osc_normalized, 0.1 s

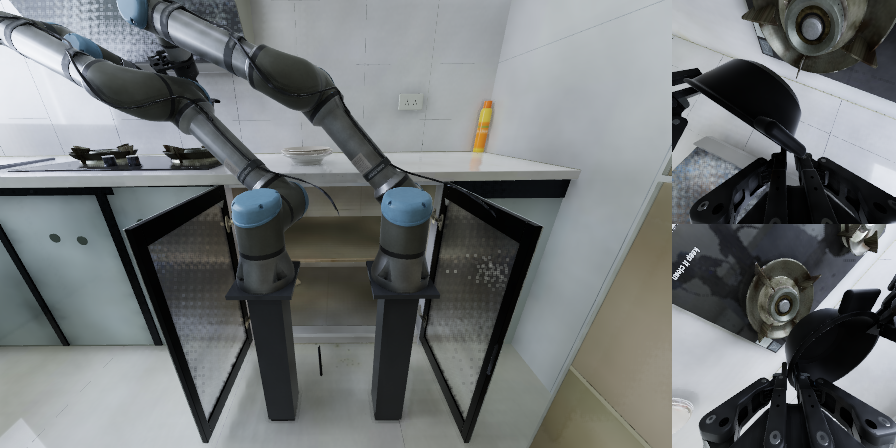R 502 516 229, 65 10 -76, 52 67 53, 12. L 542 658 261, 94 -14 -30, 1 91 -41, 14. Camera -559 -12 146, 93 0 -38, 0 -100 -1

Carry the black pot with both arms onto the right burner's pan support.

[-0.003, 0.010, -0.016, -0.006, 0.009, 0.004, 0.99, -0.005, 0.009, -0.021, -0.006, 0.002, 0.003, 1.00]
